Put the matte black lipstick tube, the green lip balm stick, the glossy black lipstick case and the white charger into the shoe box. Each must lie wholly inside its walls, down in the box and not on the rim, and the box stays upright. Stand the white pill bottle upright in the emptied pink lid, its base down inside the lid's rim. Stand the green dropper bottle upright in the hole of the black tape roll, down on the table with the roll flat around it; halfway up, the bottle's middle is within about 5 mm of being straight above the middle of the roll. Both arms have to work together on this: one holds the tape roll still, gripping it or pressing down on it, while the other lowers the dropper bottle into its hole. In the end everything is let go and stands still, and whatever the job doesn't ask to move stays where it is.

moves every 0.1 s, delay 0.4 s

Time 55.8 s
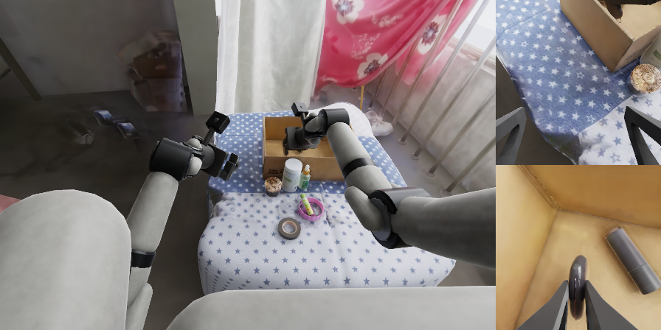C545 R531634410464575555593524528014e556577303 L483615373540567562583502444089e446599264

R497501502
R498497503
R498497502
R497497502
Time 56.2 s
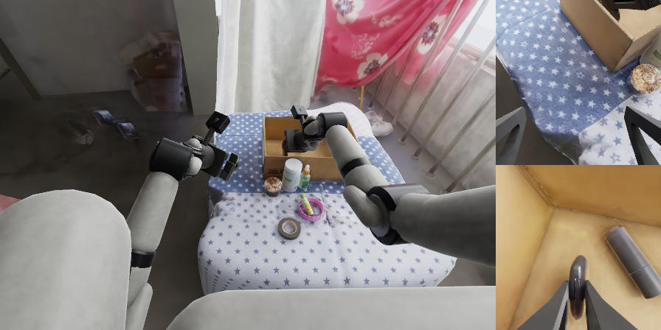C545 R531637410464575555593524528014e556576303 L483615373540567562583502444089e446599264

R498498502
R498498502
R499498502
R499498502
R499499501
hold
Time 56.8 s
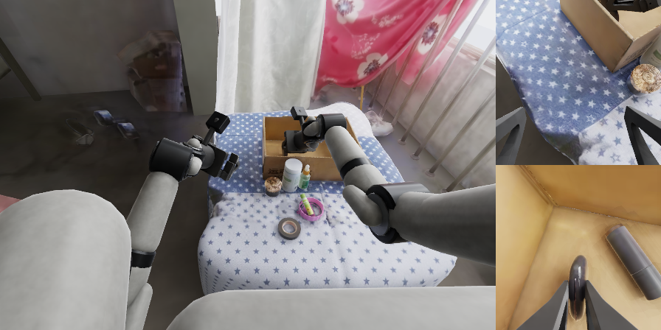C545 R530637411463575555593525528014e555575303 L483615373540567562583502444089e446599264

hold
R500502499
R500502499
R500502499
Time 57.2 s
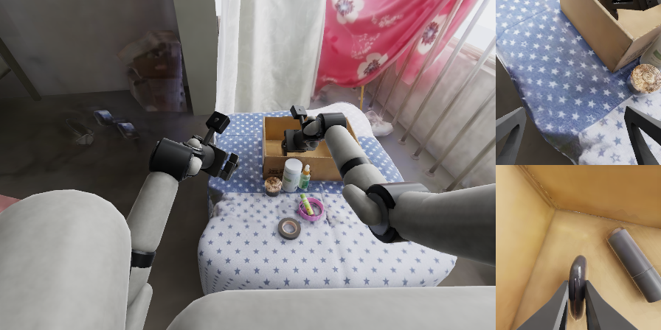C545 R530636411463574556593525528014e555575304 L483615373540567562583502444089e446599264

R500502500
hold
R500502499
hold
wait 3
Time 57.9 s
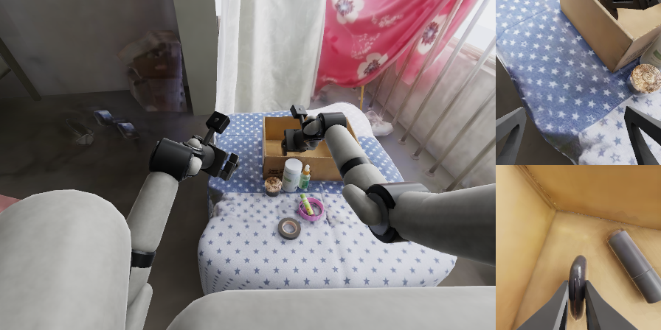C545 R530636411463574556593525528014e555575304 L483615373540567562583502444089e446599264

R500502500500500500527
R501502500500500500527
R500502500500500500519
hold
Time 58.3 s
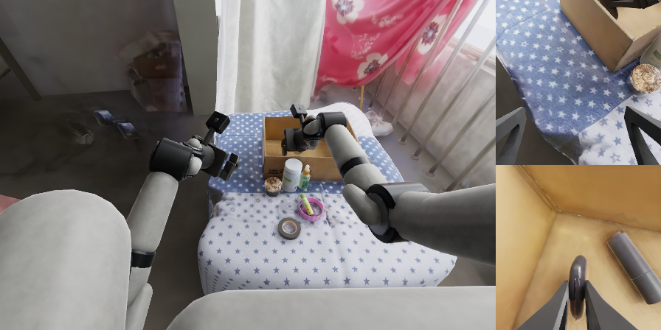C545 R530636411463574556593525529013e555575304 L483615373540567562583502444089e446599264

hold
hold
hold
R500489498
